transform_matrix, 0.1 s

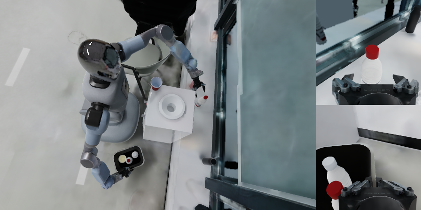R 226 -474 203, 62 43 -66, 48 -87 -11, 8. L 696 224 552, 53 -54 -65, -71 -70 0, 91. Camera 269 -379 1860, 5 32 -95, 98 15 10
right matrix: 0.622 0.476 0.622 0.226 0.242 -0.872 0.425 -0.474 0.744 -0.114 -0.658 0.203; gripper: 0.008
left matrix: 0.455 -0.713 0.533 0.696 -0.460 -0.701 -0.545 0.224 0.762 0.003 -0.647 0.552; gripper: 0.091

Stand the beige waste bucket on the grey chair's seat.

right matrix: 0.592 0.510 0.625 0.245 0.257 -0.854 0.453 -0.480 0.764 -0.107 -0.636 0.251; gripper: 0.000
left matrix: 0.460 -0.732 0.502 0.692 -0.488 -0.681 -0.546 0.234 0.742 0.006 -0.671 0.589; gripper: 0.092
